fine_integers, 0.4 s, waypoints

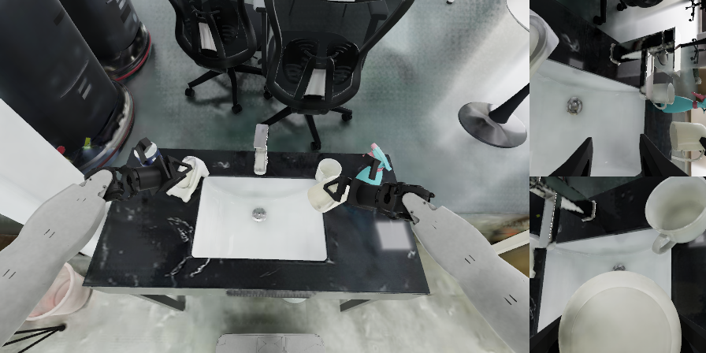R 520 -161 170, 52 51 -69, 5 -82 -57, 80. L 560 268 195, 54 -63 -55, 7 -62 78, 36. Base. Head 0 58. Camera 158 59 814, 53 -2 -85, 0 -100 2
52019,-16115,16971,-24423,1480,-7125,8030,56011,26845,19519,21906,3898,6091,3622,0,0,0,0,10185

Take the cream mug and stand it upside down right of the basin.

50579,-23048,12962,-28354,-1866,-8407,3994,59440,35870,19135,25407,2298,7592,3764,0,2,-3,0,10185
